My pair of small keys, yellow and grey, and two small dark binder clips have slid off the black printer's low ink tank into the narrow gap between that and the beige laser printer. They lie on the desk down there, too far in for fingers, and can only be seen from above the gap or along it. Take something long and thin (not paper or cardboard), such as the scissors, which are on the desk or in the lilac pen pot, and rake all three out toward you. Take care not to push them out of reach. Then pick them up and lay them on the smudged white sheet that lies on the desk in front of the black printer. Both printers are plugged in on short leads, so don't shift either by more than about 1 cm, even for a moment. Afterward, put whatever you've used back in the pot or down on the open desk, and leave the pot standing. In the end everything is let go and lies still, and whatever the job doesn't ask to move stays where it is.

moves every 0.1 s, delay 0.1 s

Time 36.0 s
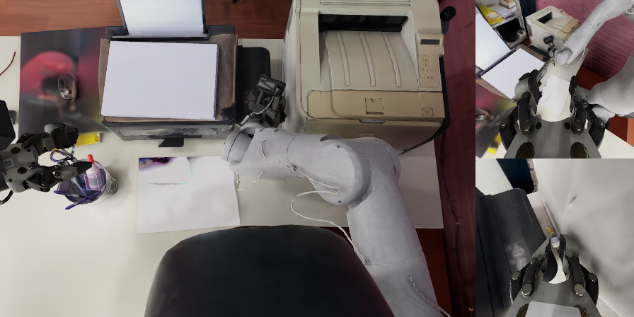C577 R523728342539551576590495457016e542632271 L429642283583537541549484414055e371651186

R500497503
R500497503
R500498502
R500498502
R500498502
R500498501
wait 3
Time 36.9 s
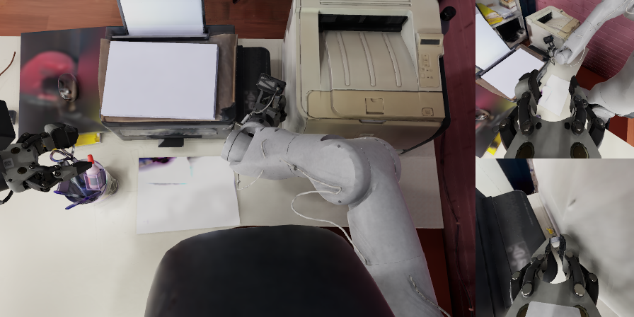C577 R523728343539551577590495457016e542632271 L429642283583537541549484414055e371651186

hold
R500501500
R500502500
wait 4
R500500498
R500500495
R500500490
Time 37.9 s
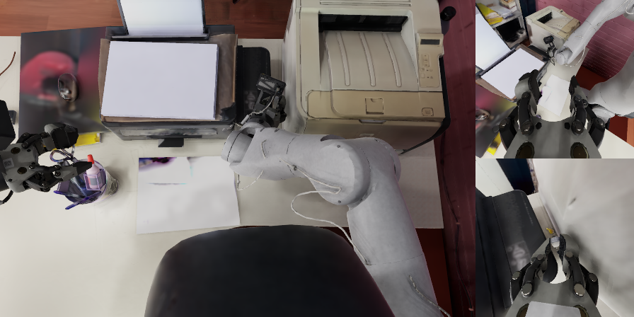C577 R523728342539551577590495457016e542632271 L429642283583537541549484414055e371651186

R499499487500501501490
R499500485
R499500485500500501490
R499500485499500501490e509498502
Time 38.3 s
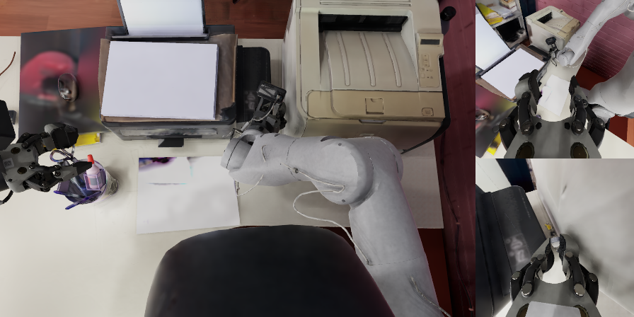C577 R523728336539551577590496457016e543631272 L429642283583537541549484414055e371651186

R499500485499500501490e508498501
R500501486
R500501490
R500499492
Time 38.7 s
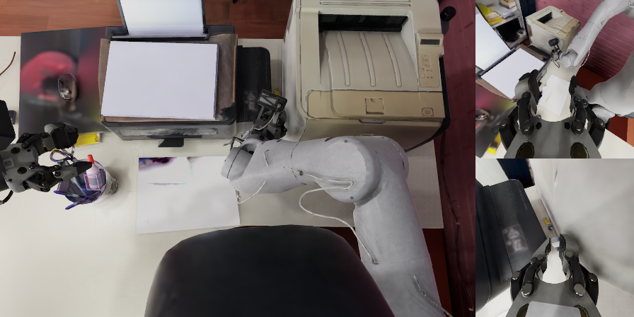C577 R523728331538552576590497457016e544630272 L429642283583537541549484414055e371651186

R500499491
R500500491500500499490
R500500491
R499501491500500498490
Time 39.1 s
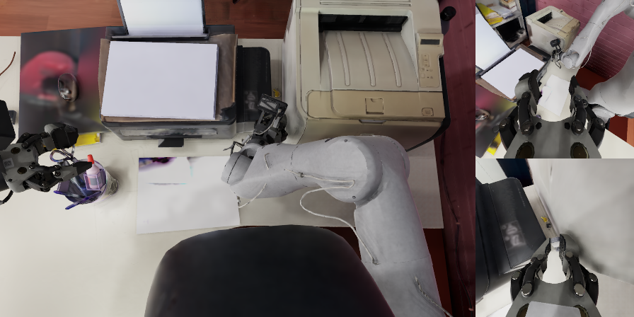C577 R523728329539551577590496457016e544630272 L429642283583537541549484414055e371651186

R499501492e490496498
R498501493e490495498
R498499495
R499500494500499499490
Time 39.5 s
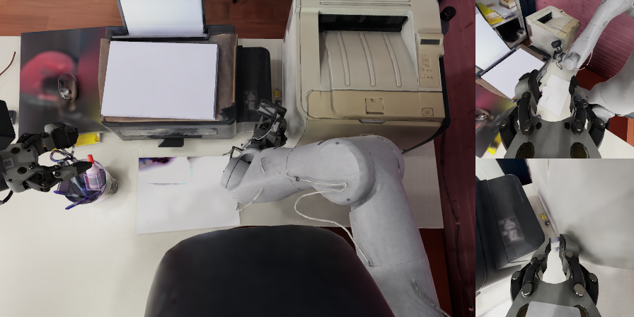C577 R523728326540551577590495457016e542629271 L429642283583537541549484414055e371651186

R500500495
R500500495499500498490
R500499495
R499499496
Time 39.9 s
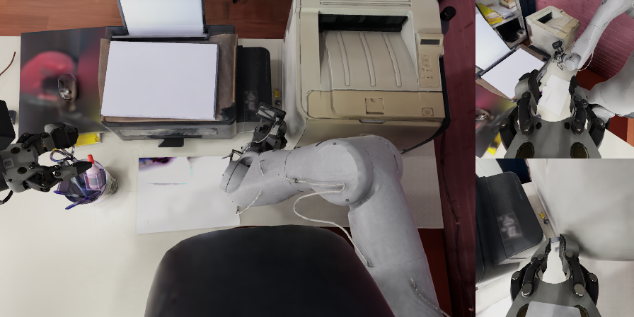C577 R523728324541550576590493457016e541629271 L429642283583537541549484414055e371651186

R500500496
R499500496e492496498
R499500496e491496498
R498499497
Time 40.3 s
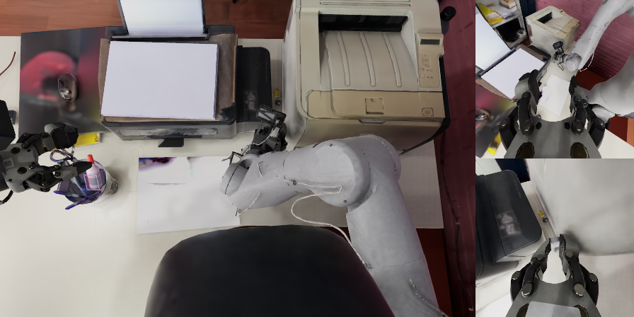C577 R523728322541550576590493457016e540628271 L429642283583537541549484414055e371651186

R499500496
R499500496
R498500495
R498500497
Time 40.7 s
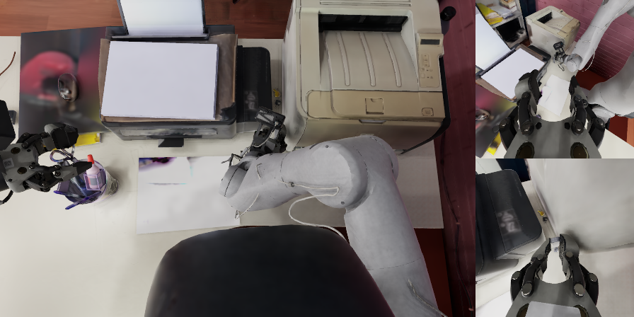C577 R523728321541550577590493457016e539627271 L429642283583537541549484414055e371651186

R498500498
hold
hold
R501500497501507500490
R501500495501515502490
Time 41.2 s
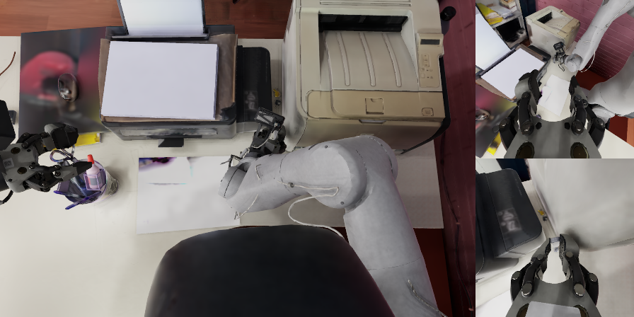C577 R523728320542550576589493455016e538628270 L429642283583537541549484414055e371651186

R498501495501518504490
R499500495501518504490
R499501495501517503490e484505495
R498501496502517503490e483506495
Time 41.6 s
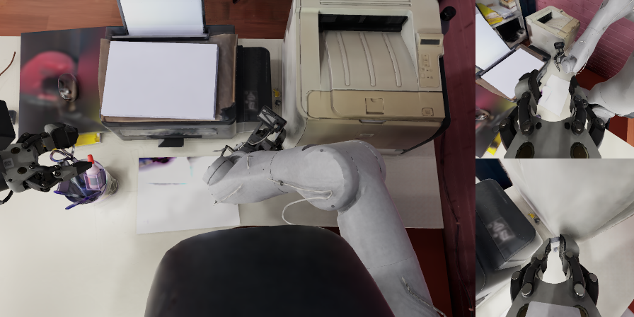C577 R524728318558551563575497433016e536632270 L429642283583537541549484414055e371651186

R494499494502512503490
R492500489501507504490
R494500492500503502490
R495500492499501501490
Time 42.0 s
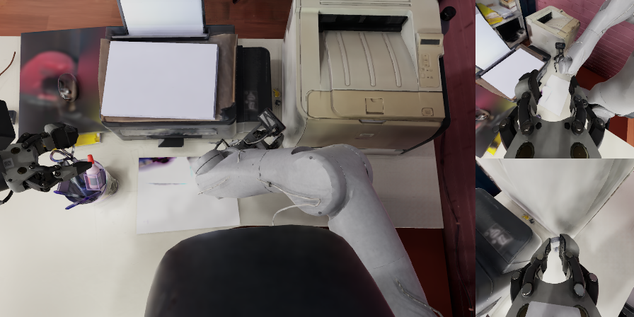C577 R522728315565553554563501422016e531633268 L429642283583537541549484414055e371651186

R493500490500501502490
R491501487
R491500487500500502490
R491500487499500503490
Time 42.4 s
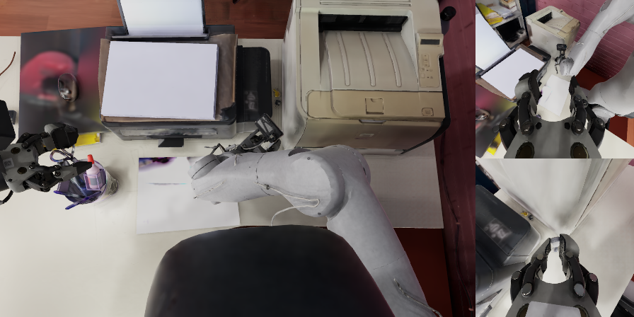C577 R519728310565555553562503422016e531633268 L429642283583537541549484414055e371651186

R492499490
R492499490500500502490
R491500488500501502490
R491500487500501502490
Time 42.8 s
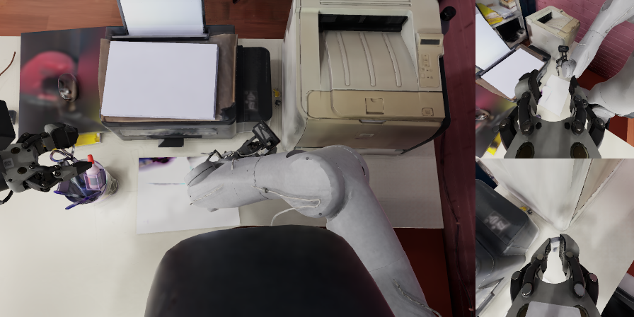C577 R517728306563557553561504421016e530632267 L429642283583537541549484414055e371651186

R491500488500500502490
R491500488500500502490
R492499489
R496493495
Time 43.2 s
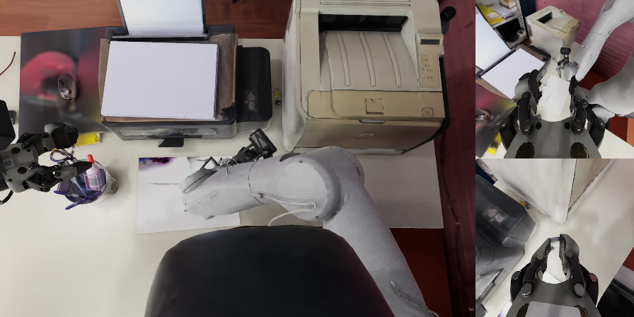C577 R513728301562559552560506420016e528630266 L429642283583537541549484414055e371651186

R500488501
R501489503
R502492505499497500490
R503493507499494499490
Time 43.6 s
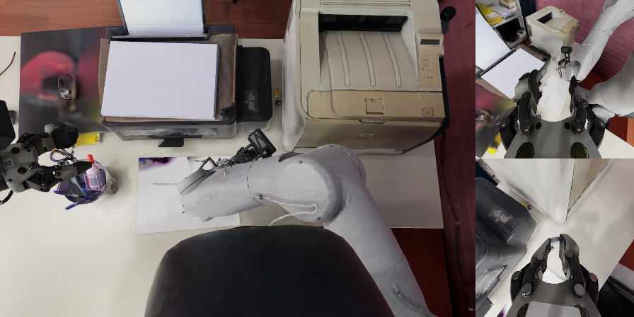C577 R513725301562559553561506421016e527627266 L429642283583537541549484414055e371651186

R506494510499491498490
R507495512498489497490e511492504
R508495513498489496490e510492503
R508497513498489497490
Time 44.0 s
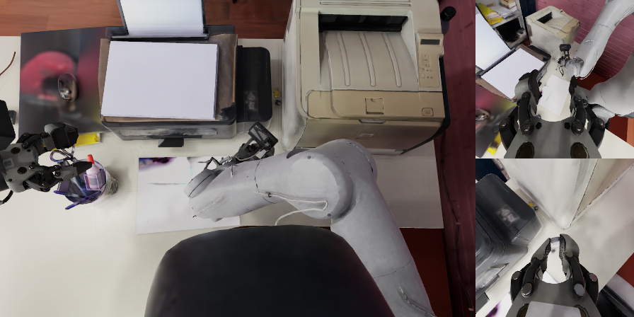C577 R515722306555558561573502432016e531623267 L429642283583537541549484414055e371651186

R508496513499489497490
R509496513499489496490
R508496513498488496490
R509496512498488496490
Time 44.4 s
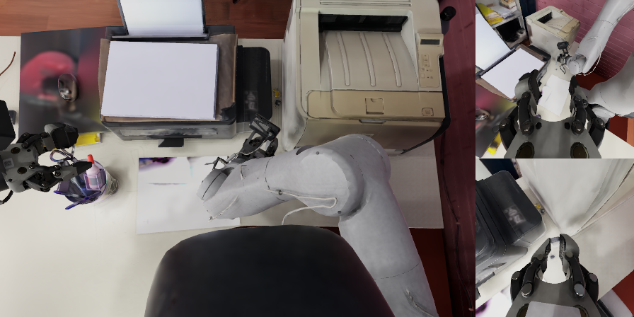C577 R516721311547557568583498444016e533620268 L429642283583537541549484414055e371651186

R509496511499490496490
R509498511500494497490
R508499512501497498490
R508499513502498498490
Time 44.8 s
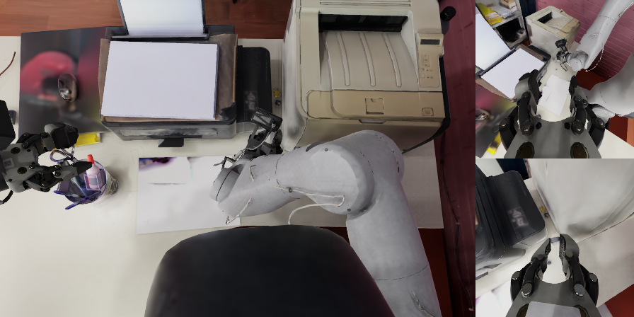C577 R519720316541555573589494455016e536617268 L429642283583537541549484414055e371651186

R508498514503498497490
R507499511502499497490
R505501511
R503501513501500499490
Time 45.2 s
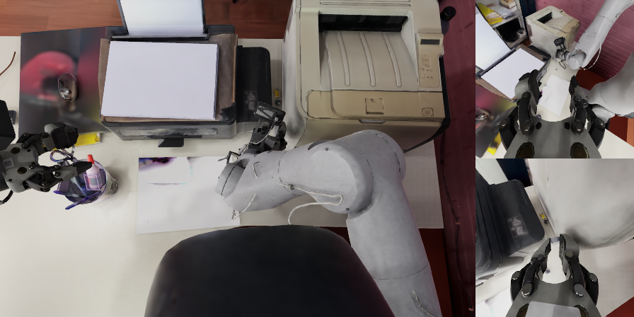C577 R521719321541551576590492457016e537618269 L429642283583537541549484414055e371651186

R504500514
R504501511501499499490e508506503
R503501512e509507504
R502502512
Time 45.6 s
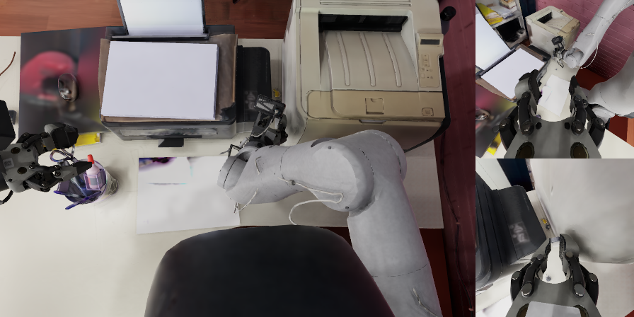C577 R522719326540549577590492458016e538619269 L429642283583537541549484414055e371651186

R501501514
R501501515
R502501515500501499490
R502501515
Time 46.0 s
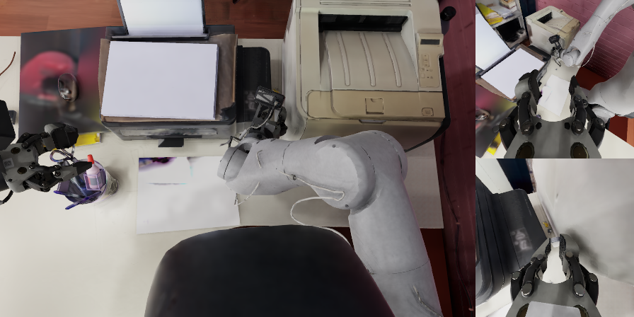C577 R522720332541549577590492457016e539622270 L429642283583537541549484414055e371651186

R501501514e506510503
R501502514500500498490e506511503
R502503513
R500503514
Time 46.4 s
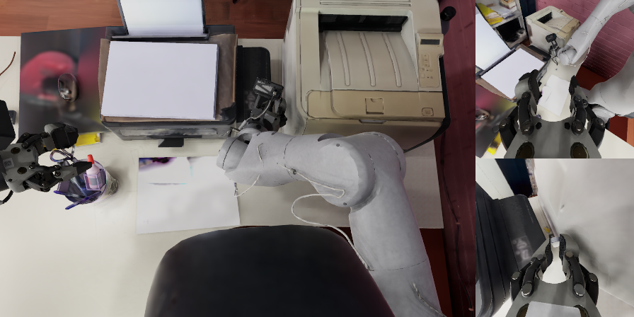C577 R522720338542548577590490457016e540625271 L429642283583537541549484414055e371651186

R501502515500500499490
R501502514500500498490
R501502513
R500502512500500498490
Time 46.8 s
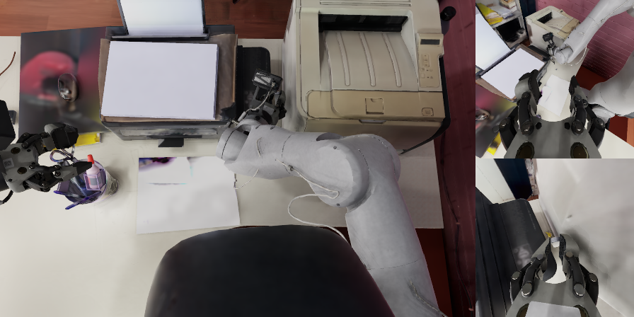C577 R522721344543548577590489457016e539628271 L429642283583537541549484414055e371651186

R500501508
R500502507
R500502508
R501502509
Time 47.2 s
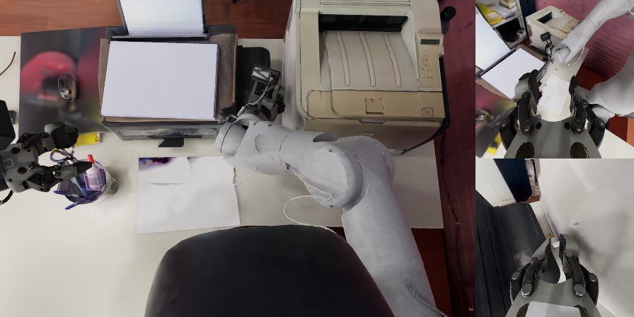C577 R522721347543547577590488457016e538630270 L429642283583537541549484414055e371651186

R500502508500500499490
R501501507
R500501506500500499490
R500501505
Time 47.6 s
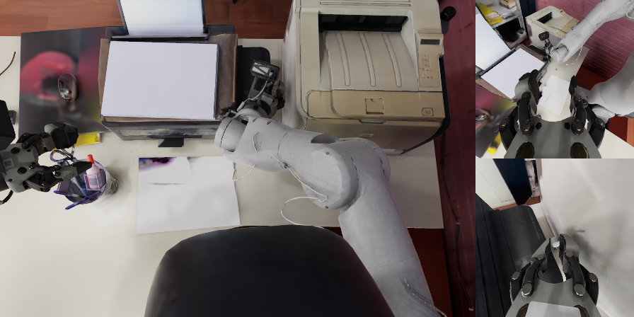C577 R522722350544546577589487457016e537632270 L429642283583537541549484414055e371651186

R500502505500500499490
R500502504
R500501502
R500502502
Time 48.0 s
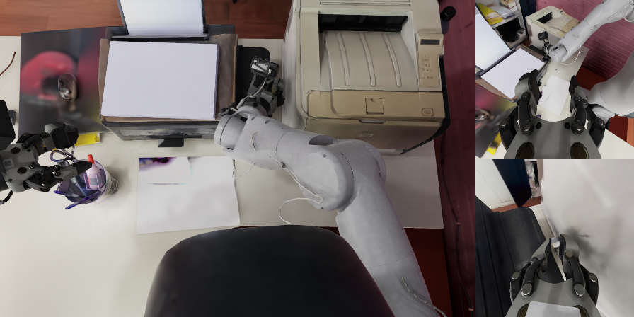C577 R522722352544546577589487457016e537634270 L429642283583537541549484414055e371651186

R501503502
R501504502
R500504502
R500504501
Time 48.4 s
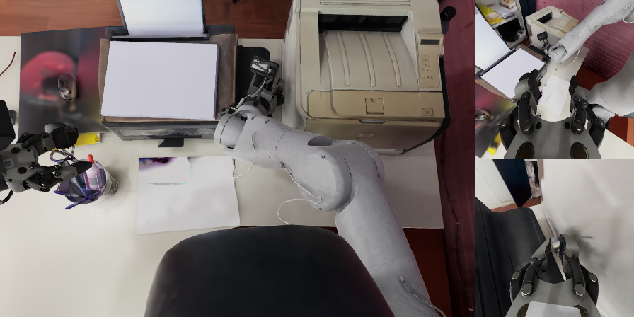C577 R522723353544546577589487457016e536635270 L429642283583537541549484414055e371651186

R501504500
R501505500
R501505500
R500505500
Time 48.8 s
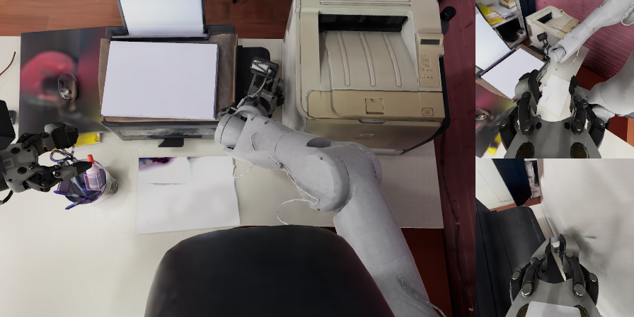C577 R522725354544546577589486457016e536636270 L429642283583537541549484414055e371651186

R500504500
R500502500
hold
hold
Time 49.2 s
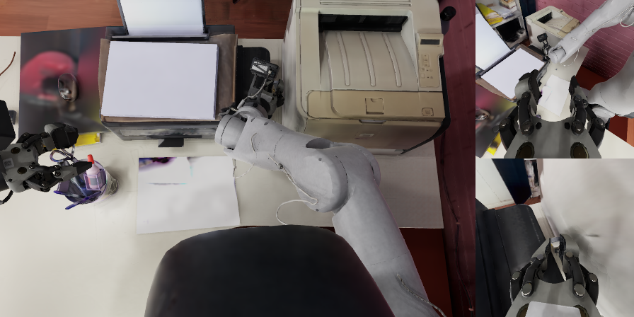C577 R522726353544546577589486457016e536637270 L429642283583537541549484414055e371651186

hold
R502503499500500505490
R505505497500500509490
R507504498500501506490
R505502500
R500502498500500499490
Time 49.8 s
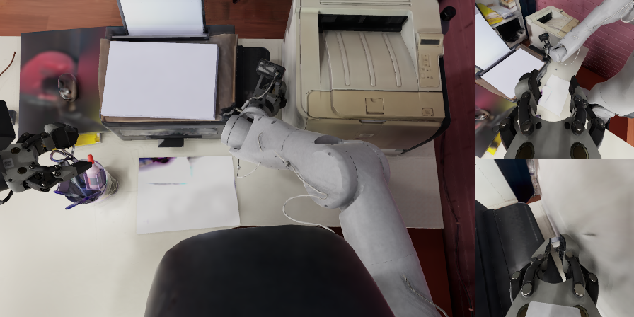C577 R523727353540549577590493457016e539636271 L429642283583537541549484414055e371651186

R499502495
R499501490
R499501486
R499500485
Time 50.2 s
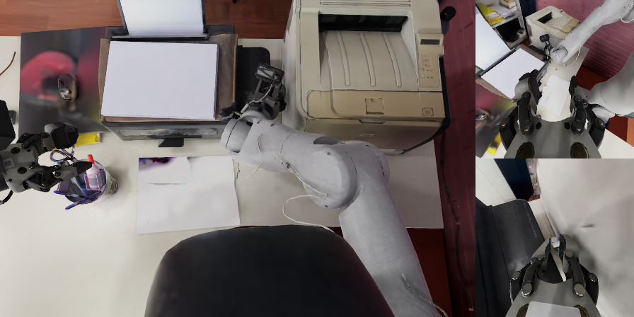C577 R523728350541549577590493457016e539635271 L429642283583537541549484414055e371651186

R500500486
R500500485
R500499485
R500499486
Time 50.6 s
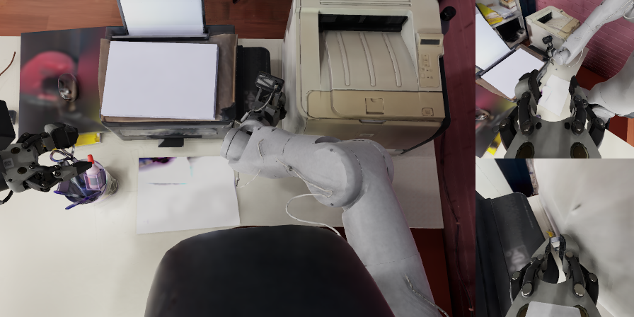C577 R523728344541549577590493457016e540633271 L429642283583537541549484414055e371651186

R500500487
R500500486e508499502
R499500485e509499502
R500501484
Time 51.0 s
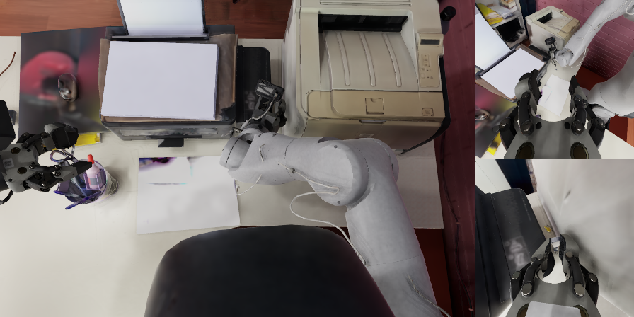C577 R523728339541548578590493457016e541632271 L429642283583537541549484414055e371651186

R500501484499500501490
R500500485
R500499487500500501490
R499500489
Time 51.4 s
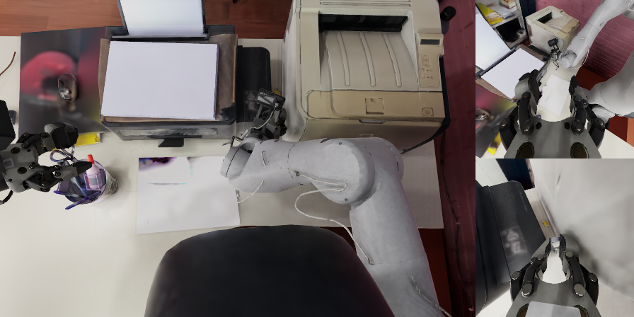C577 R523728333540549577590493458016e543631272 L429642283583537541549484414055e371651186

R500499490
R500499490500501501490
R500500491
R499500492
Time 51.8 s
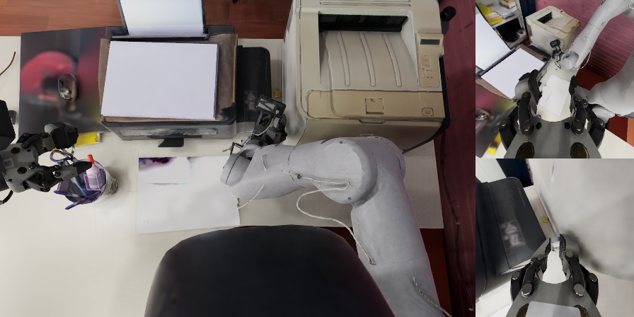C577 R523728328540550577590494457016e543630272 L429642283583537541549484414055e371651186

R499499493e495493499
R499499493e494492499
R499499494
R500500494500499501490
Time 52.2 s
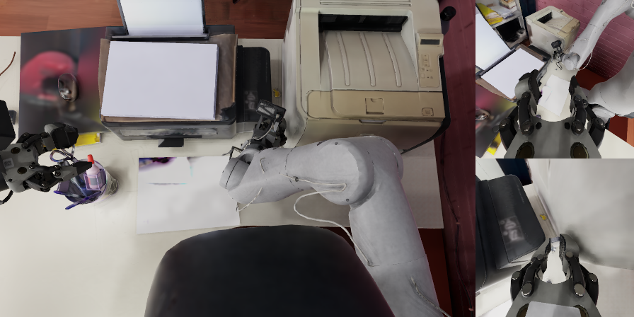C577 R523728326540550577590495457016e542629271 L429642283583537541549484414055e371651186

R500499495
R501499496
R500499496
R500500496e494495498
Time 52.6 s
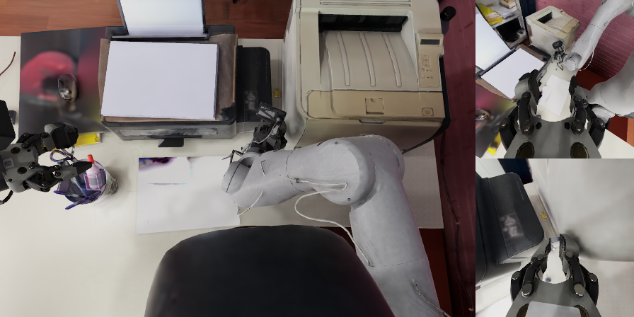C577 R523728324539550577590495458016e541628271 L429642283583537541549484414055e371651186

R500500496e493495498
R499499496
R500499496
R500499496
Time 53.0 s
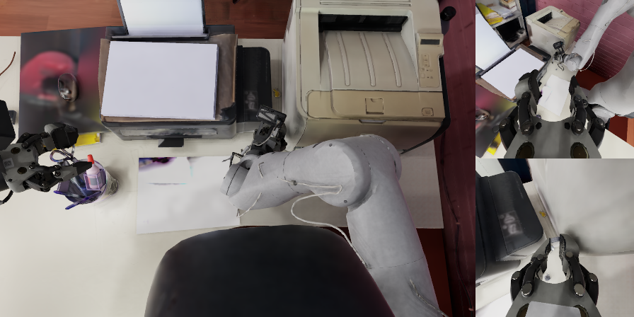C577 R522728322539550577590496457016e540628271 L429642283583537541549484414055e371651186

R499499496500500499490
R499500496500500498490
R498500496
R499500496499500498490
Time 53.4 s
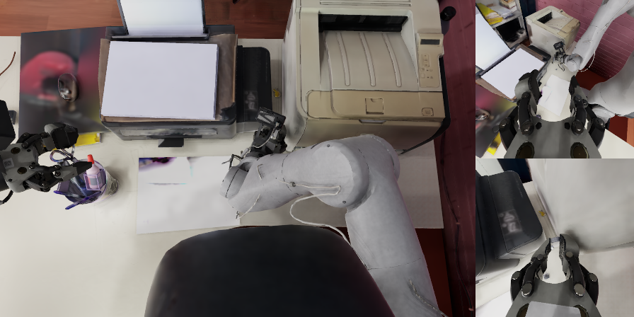C577 R522728321540550577590494457016e539628271 L429642283583537541549484414055e371651186

R499500498
hold
hold
hold
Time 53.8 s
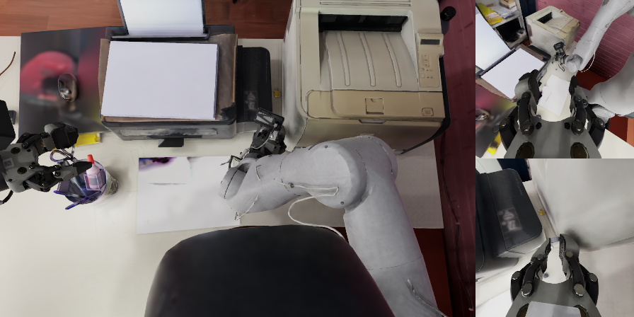C577 R522728320540550577590493457016e539628270 L429642283583537541549484414055e371651186

hold
R500499505501504502490
R501499510501507503490
R500499511501507503490
R499501506500510504490
R497501501500513505490
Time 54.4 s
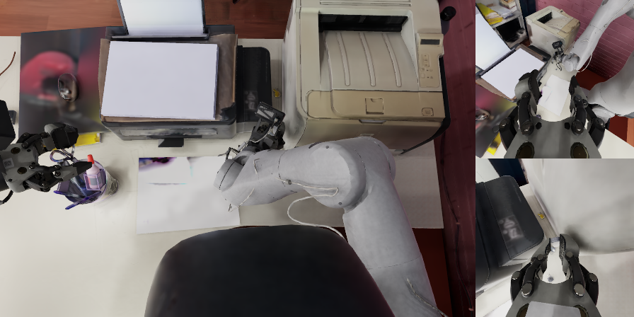C577 R522728323546550573586496449016e538629270 L429642283583537541549484414055e371651186

R493500499501510504490
R491500498501506503490e488501497
R492501497500504502490e488499496
R492499499501504502490
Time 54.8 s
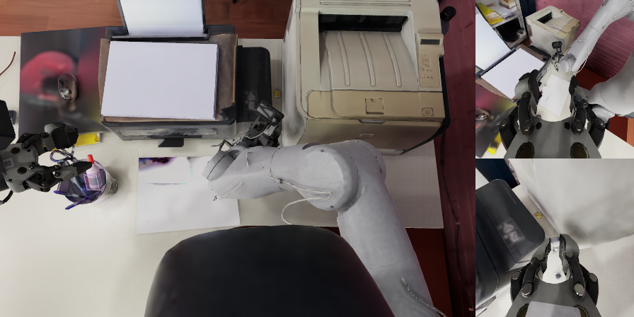C577 R520728323552553567578501438016e536631270 L429642283583537541549484414055e371651186

R494499499501504502490
R495500499500503501490
R496500498500499500490
R497500497500495500490
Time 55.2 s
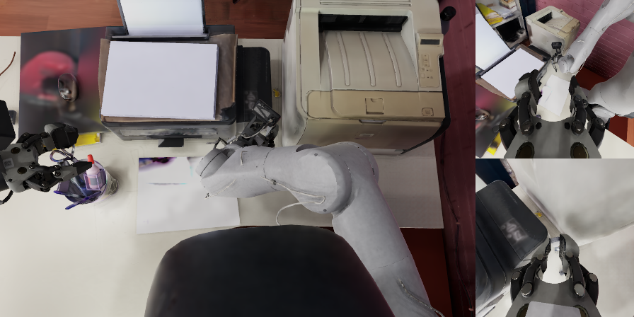C577 R518728322554554565576502435016e533631269 L429642283583537541549484414055e371651186

R498500496500494500490
R500500497500495500490
R500500497500496500490
R500500497500496499490e498494499
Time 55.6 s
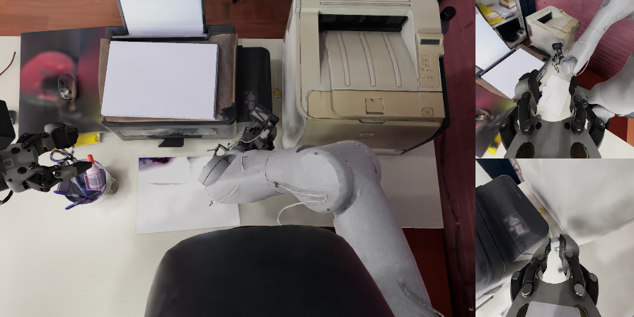C577 R516728320549554569580502441016e534630269 L429642283583537541549484414055e371651186

R500500497500495499490
R498499497500495499490
R499499497500495500490
R499499497500495500490
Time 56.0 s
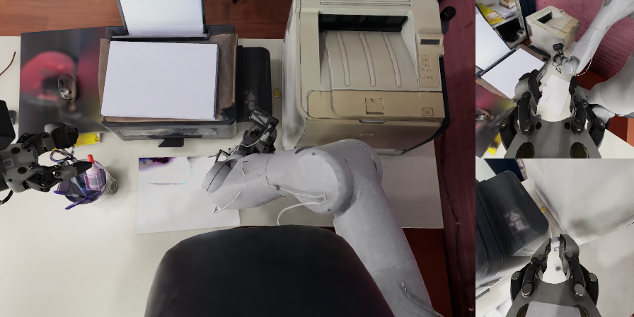C577 R516728319545553572584502446016e533628269 L429642283583537541549484414055e371651186

R500500496500495499490
R500500497500495500490
R500500498499497500490
hold
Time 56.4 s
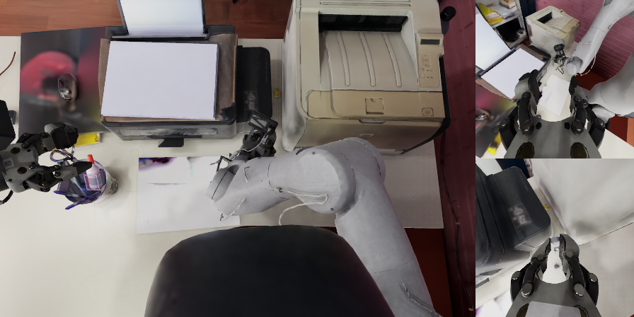C577 R515728318540553575588501452016e534627269 L429642283583537541549484414055e371651186

hold
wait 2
R497500498500492500490
R492500496500484500490
R495501494500485500490
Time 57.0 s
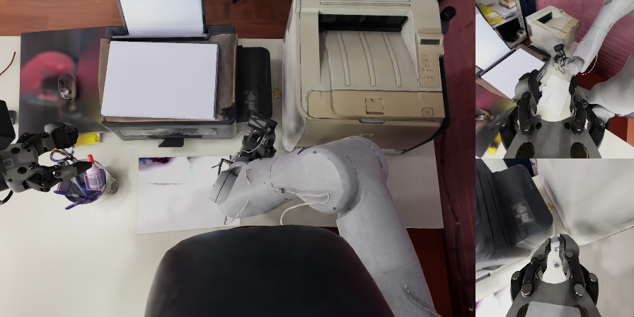C577 R514728317533553578592501460016e535625269 L429642283583537541549484414055e371651186

R498500495500489500490
R502500492500491500490e514498504
R505499489500491501490e517498504
R508502485499492502490
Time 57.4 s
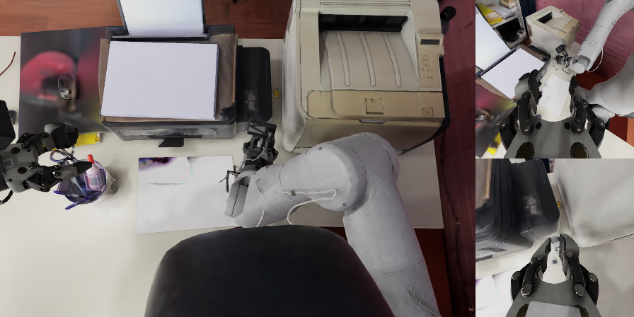C577 R513728314519553583597502476016e537623270 L429642283583537541549484414055e371651186

R506501490500494501490
R506500491500494501490
R505499489500492502490
R507499487500492502490
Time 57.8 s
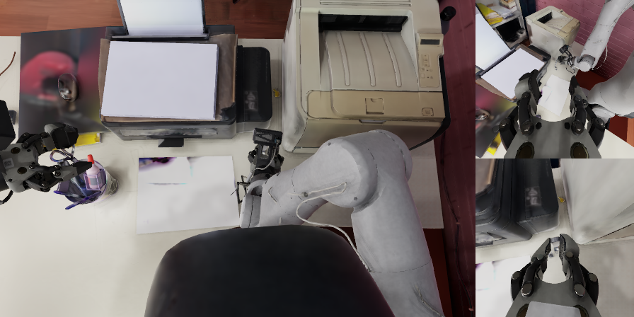C577 R515728309507554584599505489016e541621271 L429642283583537541549484414055e371651186

R506500486501496500490
R503500486
R499501484499499500490
R498501484
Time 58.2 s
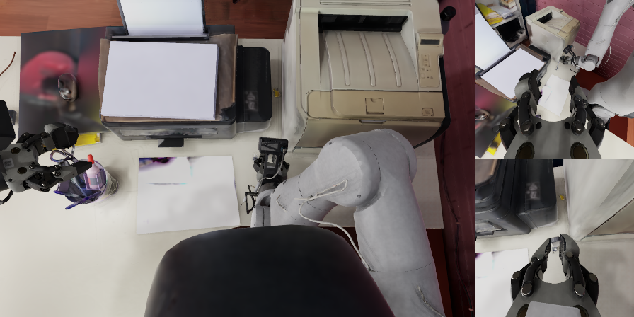C577 R517728304504553585600505492016e542621271 L429642283583537541549484414055e371651186

R499500484
R499501484500499500490
R498501484
R499495491
